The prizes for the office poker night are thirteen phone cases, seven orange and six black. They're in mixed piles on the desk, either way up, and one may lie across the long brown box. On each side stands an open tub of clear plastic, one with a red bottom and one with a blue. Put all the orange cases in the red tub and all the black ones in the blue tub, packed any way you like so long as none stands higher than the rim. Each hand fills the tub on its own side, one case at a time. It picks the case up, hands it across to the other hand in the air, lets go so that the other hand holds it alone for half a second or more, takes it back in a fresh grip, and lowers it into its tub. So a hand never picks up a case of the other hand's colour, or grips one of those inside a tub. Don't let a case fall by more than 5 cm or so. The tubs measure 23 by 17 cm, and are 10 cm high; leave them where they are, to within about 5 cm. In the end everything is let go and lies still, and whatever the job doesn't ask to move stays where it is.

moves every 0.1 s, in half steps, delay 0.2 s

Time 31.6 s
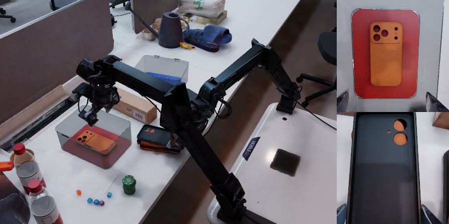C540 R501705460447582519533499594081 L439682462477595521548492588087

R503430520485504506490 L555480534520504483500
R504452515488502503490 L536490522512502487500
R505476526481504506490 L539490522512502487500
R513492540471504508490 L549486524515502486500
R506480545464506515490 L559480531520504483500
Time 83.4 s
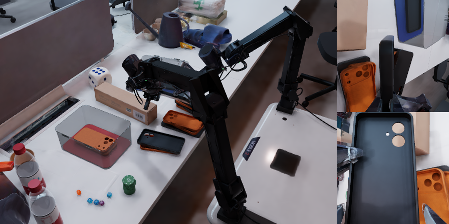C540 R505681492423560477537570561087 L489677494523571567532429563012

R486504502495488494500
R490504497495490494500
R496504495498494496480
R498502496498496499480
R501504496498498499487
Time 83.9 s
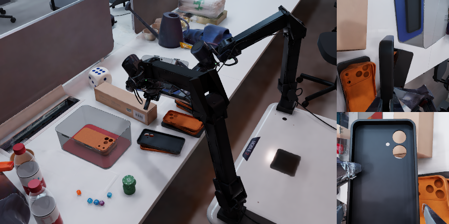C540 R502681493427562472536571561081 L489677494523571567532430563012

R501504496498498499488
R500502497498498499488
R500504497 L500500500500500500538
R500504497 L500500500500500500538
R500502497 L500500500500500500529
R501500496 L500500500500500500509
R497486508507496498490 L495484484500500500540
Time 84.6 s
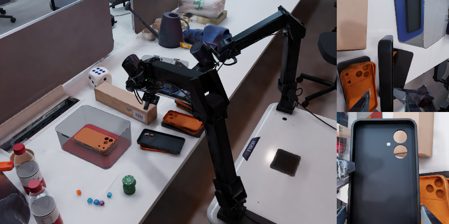C540 R502681494427562471537570561080 L489677494523571567532430563048

R496472519512494494490 L490466467500500500539
R494478538516492492490 L496462455496498505525
R495496554518492489490 L512468451492498511506
R496510559520492487490 L520492470489498512500
R496512559520490487490 L518512489488498509500
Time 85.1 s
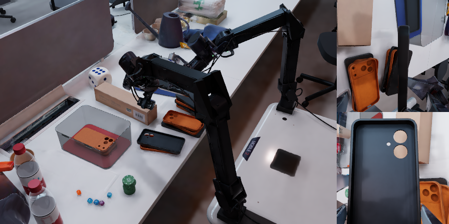C540 R501677501431568475537563568080 L488669487519572567534432565087

R493512562520490490490 L518526499488496509500
R493514567521490488490 L516524499490494510500
R493514570521490488490 L516518502492494511500
R496510549514492491490 L510514503494496508500
R496510545514492491490 L522526501489494514500
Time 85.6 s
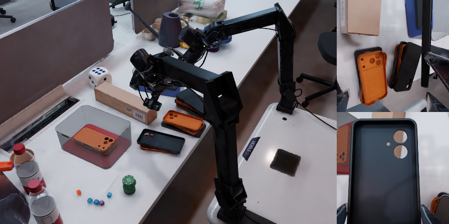C540 R498679518438577484538547579080 L493672485511579561538440570087

R494508548514492491490 L534538501483490522500
R492510557517492490490 L544542505480488527500
R493512562518494489490 L539542504481488528500
R493512562518492489490 L536542502480486530500
R495512561518492489490 L537542500480486530500
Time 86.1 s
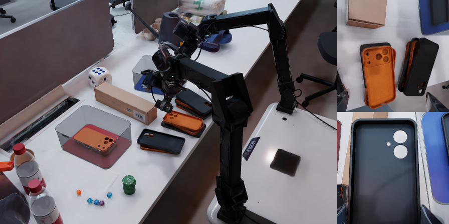C540 R496681533445583492537533587080 L504681485493587549545459579087

R494512565518492489490 L539544502479484532500
R495512571521492488490 L540548500479484532500
R497510548514494491490 L526538499485488524500
R497514550516494489490 L520534497486488519500
R493514560518492489490 L521534498486488522500
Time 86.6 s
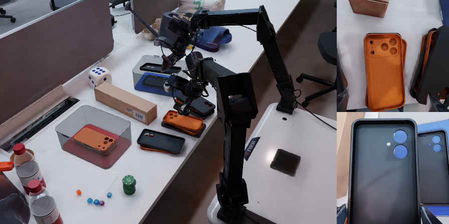C540 R495682547451587501535519592080 L515689486473590535547480586087

R495514546514494491490 L520530497487490518500
R500528547513496492490 L512530494489492514500
R496542549514494491490 L506532495490492513500
R490546550513494492490 L511534496490494513500
R494558535511496496490 L505532496493494510500
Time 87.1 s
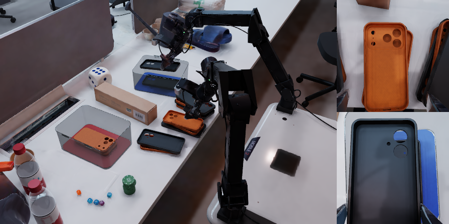C540 R493687559457590509531506595080 L519695486461588527544492589087

R494566521507498498490 L500528497497494508500
R494568511 L497524498498496506500
R493564502 L497522498498496506500
R496560502 L497520498498496506500
R496538502 L495514496
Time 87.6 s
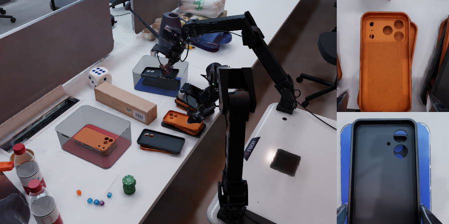C540 R493704564460591512530500595080 L521700486458587524543496590087

R496514502 L495510496
R497502500500500503514 L495508496
R500504500500500500509 L495508496
R500502500500500500506 L495506496
L495506496
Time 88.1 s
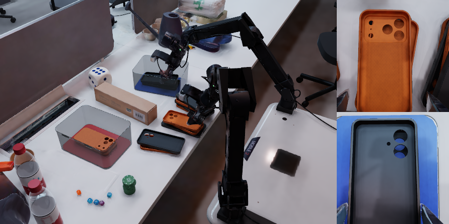C540 R492707564459590513530500595087 L521701486457587524543496590087

R500472500 L496508495
R500442500 L496506495
R501426498 L495506496
R506432499 L495506496
R508444499 L495506496
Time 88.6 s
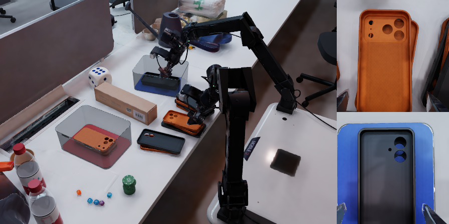C540 R491699564458590513530500596087 L521701486457587524543496590087

R508456496 L495506496
R507464498 L495506496
R506480499 L498504496
R506488499 L498504496
R506490499 L500504497
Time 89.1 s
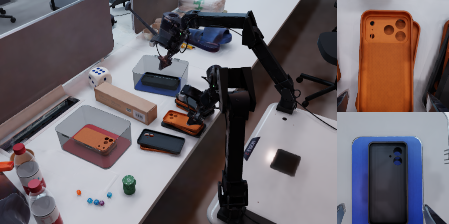C540 R492688565458590513530500595087 L520701486456587523542497591087

R503488500
R503490500
R504492498
R504492498
R503492500
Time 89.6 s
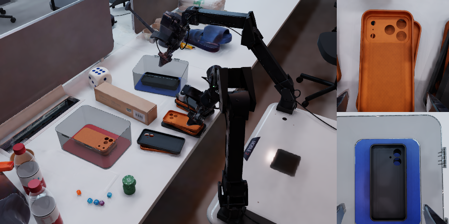C540 R492684565458590513530500595087 L520702486456587523542497591087

hold
R504504498
R504506498
R503506500
R503506500
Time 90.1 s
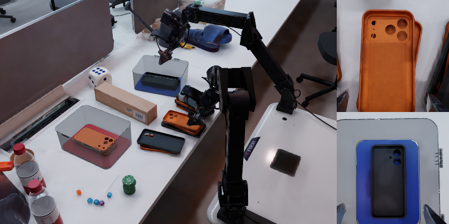C540 R492682565458590513530500595087 L520702486455587523542498591087

R503506500
R501506498
R501506498
R503506500
R503504500
R503504500
R503504500
R501504498
R501504498 L492490504
R503504500 L482480507
R503504500 L473484510497500500500
R503504500 L473496510
R503504500 L482504504
R501506498 L490508503
R501504498 L494510505
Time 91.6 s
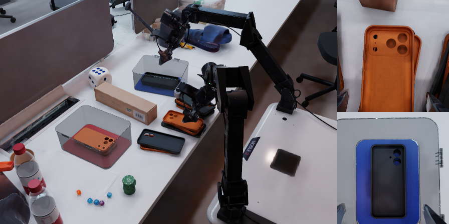C540 R492682565458590513530500595087 L515700487454586521541499591087

R503504500 L496508505
R503504500 L499510504
R501504498 L500514503
L502512501
L502512501
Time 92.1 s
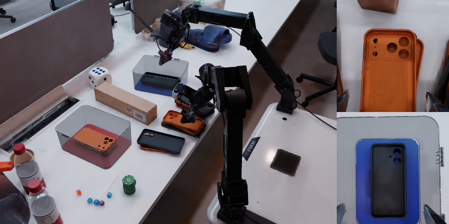C540 R492683564459590513530500595087 L514702488454586521541499591087

L502514501
L502510501
L502504501
hold
hold
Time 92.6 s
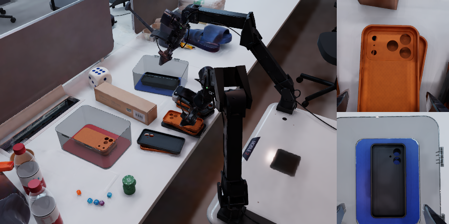C540 R492683565459590513530500595087 L514704488454586521541499591087

hold
R503496482493500500500 L502514501
R504492465484500501500 L500526503
R504484445476502502500 L500520503
R505476434472502504500 L500506503
R506468432472502504500
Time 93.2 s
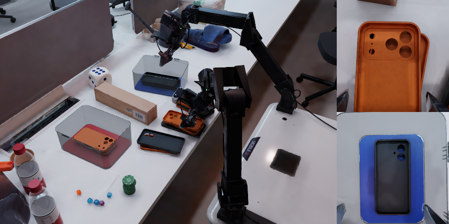C540 R493684560460592507531506595087 L514708488455587521541499591087

R507468433469502504500
R507474433470504503500 L500500500500502500474
R509472432470504503500 L500500500500502500474
R507472430470504503500 L500484500500500500485
R507472430468504503500 L500468500500500500488
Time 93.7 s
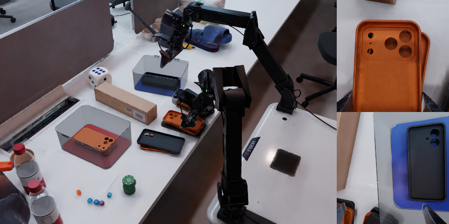C540 R494678545459590489533526591087 L514708488455587522542499591074

R507474433468504503500 L496442502505500496488
R507472433469502504500 L490424503513502492488
R502478457479502504500 L493446500511502496490
R501476456479502504500 L486466502517504490490
R502476447476502505500 L482472504528506483490
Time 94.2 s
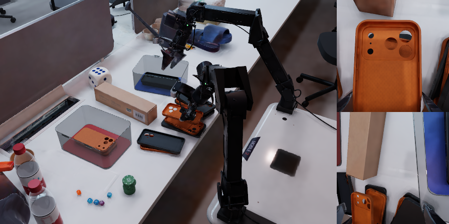C540 R496674531458586471535545582087 L512697489457586527542493591074

R504472438474502505500 L473462510537504480490
R501470441474502505500 L472456517542506481490
R502474451476502505460 L475460516542508481490
R501478458479500504460 L475460516542508481490
R502478461482500504472 L477458518542508481490
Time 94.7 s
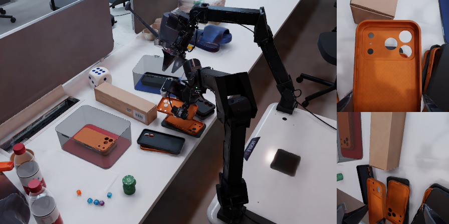C540 R498671520456580459538558572073 L506691489471583549541465584074

R501478466484500505491 L480458517540508483490
R499480474489500504500 L488466513528506489490
R499482482489500504500 L490470513524506491490
R500486483492500504500 L492472511523506492490
R501486486492500504500 L488472509523504492490
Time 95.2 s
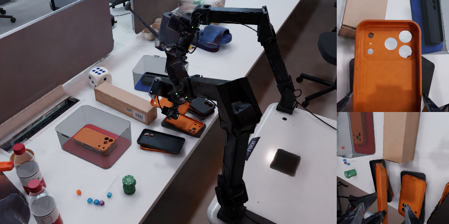C540 R498669514455576453538564567045 L501685491482571568537441572074

R500486487495498504500 L494476511516504495490
R499484484492498504500 L496478509516502495490
R502484481490498503500 L496478509516502495490
R500484483492498504500 L497480508512502497490
R500484483492500504500 L500482507508502499490
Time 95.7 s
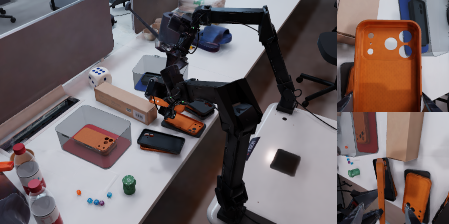C540 R498669512455574450539566564045 L499682491487565575534432565074

R502484481492500504500 L502486507506502499490
R499484484492498504500 L501488506506502499490
R500486490494498505500 L501488506506502499490
R499488494495498504500 L501488506
R498488496 L501488506
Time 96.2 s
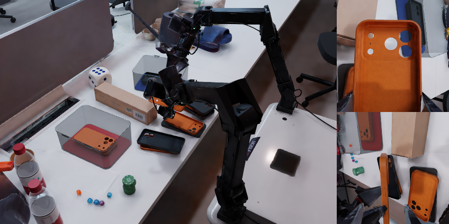C540 R498668509455573448539568562045 L499682491487564576534431564074

R498486496 L501488506
R500490497 L502490504
R501492496 L500490503
R500492497 L500490503
R501492496 L502490504
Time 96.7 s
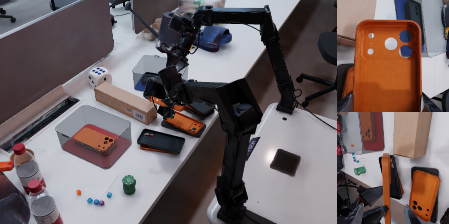C540 R498667509454572448538569562045 L499681491488563577534430563074

R501492496 L500490503
R500492497 L500490503
R500492497 L502490504
R500494497 L502492504
R501492496 L500492503
R500492497 L502490504
R500492497 L502490504
R492506487495498504488 L500494503
R484520475491498506488 L500496500502500501490
R479526472490496507494
R479520472491496508500 L499496502
R479518474492498507500 L500494503
R481516476494498505500 L500494503
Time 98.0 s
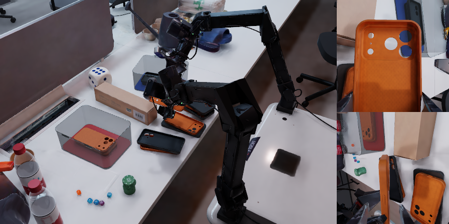C540 R496673506453570446536571560034 L499682491488563577534430563074

R488508483494498505500 L500494500
R490504487495498504500 L502494501
R490504487 L500494503
R489506484 L500496503
R489506484 L500494503
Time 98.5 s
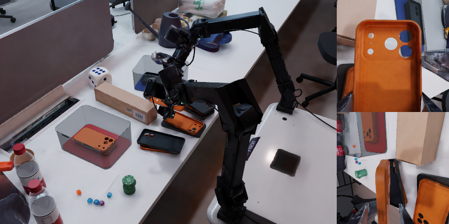C540 R493676503452568444535573559034 L499682491488563577534430563074

R491502488 L500494503
R492504491 L500496503
R490506490 L500494503
R492502491 L500494503
R495498494499498502466 L500496503
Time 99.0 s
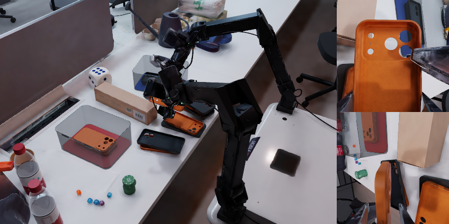C540 R492678501452567444535573558034 L499682491488563577534430563074

R497496498499500502466 L500494503
R497496498499500502481 L500494503
R497496498499500502488 L502496501
R497496498499500502488 L502496501
R497496498498500503488 L500494503
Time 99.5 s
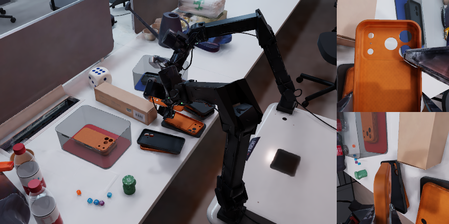C540 R491679500452568444535573558012 L499682491487563577534430563074

R497494500 L500494503502500501515
R500490503 L502494501503500500515
R500490503 L500492503503502500510
R499490502 L500494503
R500488500 L502494501
R498488499 L502494501
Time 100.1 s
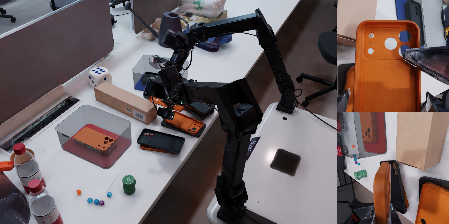C540 R491679501452567444536573558012 L498682491488563577533430563087

R498488499 L503494502
R498488499 L502494504
R498488499 L500494503
R498488499 L502494501
R498488499 L503494502
R498490499 L503494502
R498492499 L502494501
R500492497 L502494501
R500494497 L503494502
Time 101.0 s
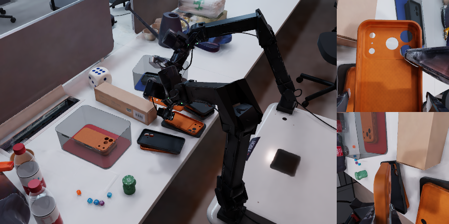C540 R491679501452567444535574558012 L498682491488563577534430563087

R500494497 L503494502
R498494499 L503494502
R500494497 L502494501
R501494498 L502494501
R501494498 L502496501
R500496497 L502496501
L500496503
R500496497 L500496503
R500496497 L502496501
R500496497 L502496501
R500496497 L500496503
R500496497 L502496501
R500496497 L508496499
L515494496
L519496494500502500500
L516498495
L509500494
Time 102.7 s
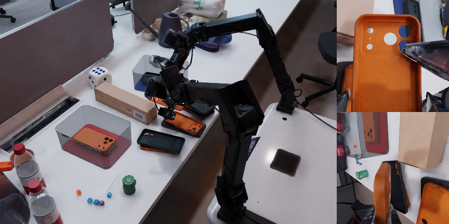C540 R491678500452567443535574557012 L501681491488562577535430562087

L502502497
L500502497497498500474
L500502497497498500474
L503500500498500499486
L502498501500500500487
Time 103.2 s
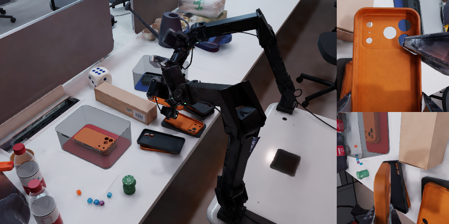C540 R491678500452566443534574557012 L502681490488563577535430563075

L502498501500500500487
L502500501500500500487
R500500500500500500538
R500500500500500500538
R500502500501500498529
R502502501501500498509
R513490512501500498540 L489486494493500502490
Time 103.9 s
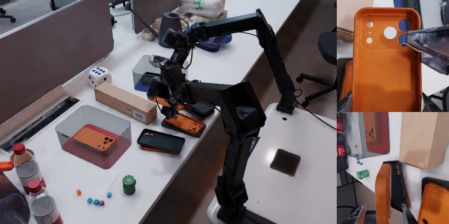C540 R491677500451566443534575557048 L502681490488563577535430563075

R526478525500500497539 L477472490488500506490
R541468536502500497524 L457478480484500511490
R548468543508504496505 L445496474480500510490
R553494530519508492500 L440510470478500509490
R552520517527514490500 L442512471480500510490
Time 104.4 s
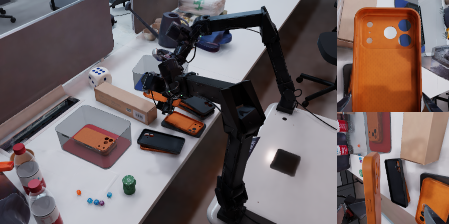C540 R497670507450567446534573559087 L493676487484569570537439570075

R551540508534518488500 L443512472482502511490
R547544508538520489500 L442510471482502511490
R543542510539522492500 L442510471482502511490
R544542511539522492500 L442510471483502510490
R543542512539524492500 L443510472483502510490
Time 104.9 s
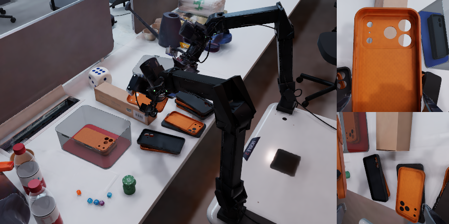C540 R509675508450581469544555571087 L480678481478576561541451577075

R545542514540524493500 L443510472481500508490
R545542514540524493500 L442510471480500510490
R546540515542526491500 L442512471482502511490
R546540515540526493500 L442512471483502510490
R550540517540526493500 L442510471481502508490
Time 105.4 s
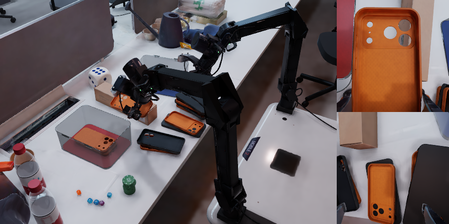C540 R519684508452588501557530577087 L466680475472582550544465583075

R546536519538524493500 L436510469480500510490
R541532518535522494500 L432512467479500512490
R537530518532520494500 L437512468480500510490
R531532518528516493500 L437514468480502510490
R527534518523514492500 L435516467480502510490
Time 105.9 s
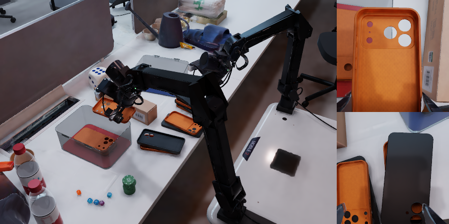C540 R529691508457585531568508573087 L449683468464586537546481587075

R522532517519512494500 L438518469481500508490
R518528516515508496500 L449534472482500507490
R514526515512506497500 L454550475484500508490
R508522513511506498500 L459552482487502508490
R506518512511504498500 L474558488494502505490
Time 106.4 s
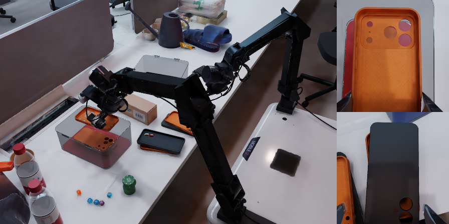C540 R532696509461584538571501570087 L437689463459587526546495588075

R505516514508504499500 L488568493
R506514515508504499500 L491574498
R508512513510504497500 L493554500
R506508515510504497500 L494532501
R506506515508504499500 L494510501
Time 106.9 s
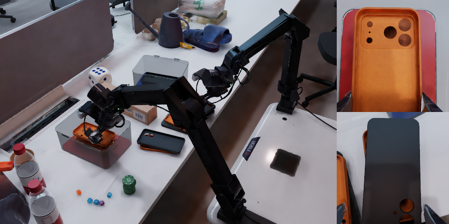C540 R532699508461583539572501570087 L434705461459588524547498588075

R506506515508502499500 L494504501
R508504513508502499500 L498504499499500502514
R506502515510504497500 L498502499499500502514
R505502514508504499500 L498474499499500502510
R506502515508502499500 L500446497
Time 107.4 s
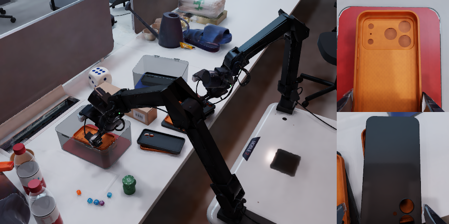C540 R532699509461583539572501570087 L433706461457587524547498588086

R505504514508502499500 L500428497
R508504513510504497500 L502428497
R508502513510504497500 L506444495
R508502513510502497500 L508458493
R505504514508502499500 L505466494
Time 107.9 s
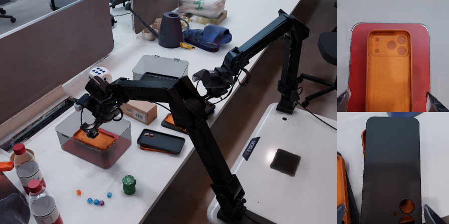C540 R532699509461583539572501570087 L432693462457587525547498588087

R505504514507502498500 L504478495
R508504513507504498500 L504480495
R508504513508504496500 L504478495
R508504513508502496500 L502476497
R508504513508502496500 L502478497
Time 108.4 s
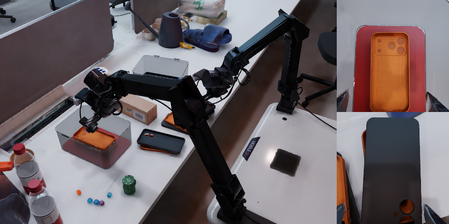C540 R532699509461583539572501569087 L433688461457587524547499588087

R506504512507502498500 L502480497
R506504512507502498500 L502480497
R506504512507504498500 L502484497
R506504512507504498500 L502492497
R508504513507502498500 L502498497
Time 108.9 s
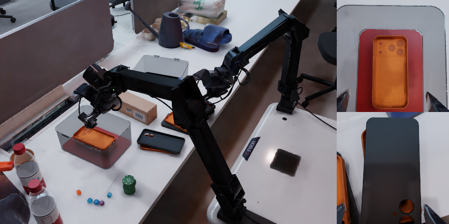C540 R532699509461583539572501569087 L433683461457587525547499588087

R508504513508502496500 L502500497
R506504512507502498500 L502500497
R508504513507504498500 L502498497
R506504512507504498500 L502500497
R506504512507502498500
R508504513508502496500
R506504512508502496500
R508504513507502498500
R506504512508504499500
R506506512507504498500
R508504513507502498500
R508504513508502496500
R506504512508502496500
R508510513507502500500
R508516513506502502500
R509518514506504502500
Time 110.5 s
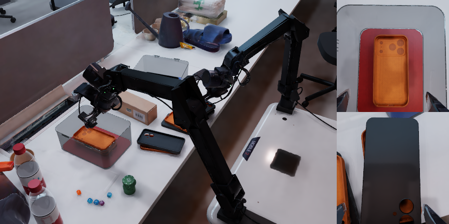C540 R532699509460583539572501569087 L433683461457587524547499588087

R506514515506504502500
R506508515506502502500
R505504514507502500500
R506502512508502499500
R506502512508502499500
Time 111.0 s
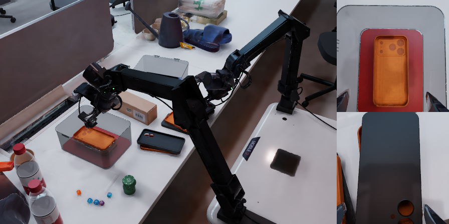C540 R532702509459582539572504569087 L433683461457587524547499588087

R506502512508504499500
R506502512508504499500
R508502513508502499500
R506502515510502497500
R506504515508502499500
R506504515507504498500
R506502515507504498500
R508502513508504496500
R506502512508502496500
R506504512508502499500
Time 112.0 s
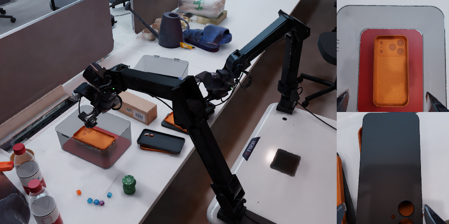C540 R532702509459582539572504569087 L433683461457587524547499588087

R508506513508502499500
R508504513507502498500
R505502514508502496500
R505500514508504496500
R506502515507504498500
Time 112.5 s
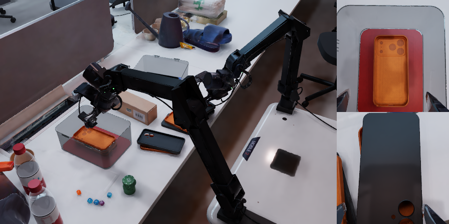C540 R532702509458582539572504569087 L433683461457587524547499588087

R509506514508502496500
R508506513508502496500
R508504513507502498500
R508504513507502498500
R508506513507502498500
R508504513507502498500
R508504513507504498500
R506504512507504498500
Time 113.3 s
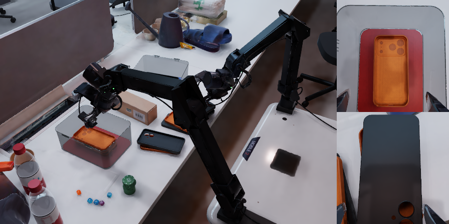C540 R532701509458582539572504569087 L433683461457587524547499588087

R509504512507502498500
R508504513508502496500
R506504512508502496500
R506504512507504498500
R507504510507504498500
R509504512507502498500
R511506516508502496500
R512506517508502496500
R512506517507502498500
R509504514507502498500
R506504512507502498500
R506504512507502498500
R506504512507502498500
